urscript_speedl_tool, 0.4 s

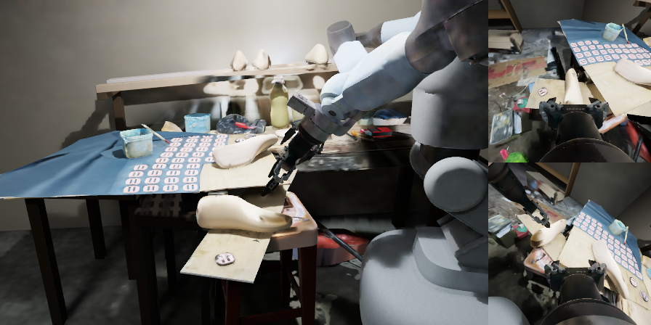R 135 385 1080, -68 73 -3, -45 -38 81, 93. L 54 402 883, -55 82 17, 21 -6 98, 103. Camera 463, 0 36 93, 100 0 0

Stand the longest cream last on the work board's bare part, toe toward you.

speedl(in_tool([-0.032, 0.109, 0.050, -0.70, -0.40, -0.46]), a=5) # right
rq_move(27) # right
speedl(in_tool([0.000, 0.014, 0.070, 0.03, -0.03, -0.05]), a=5) # left
rq_move(0) # left
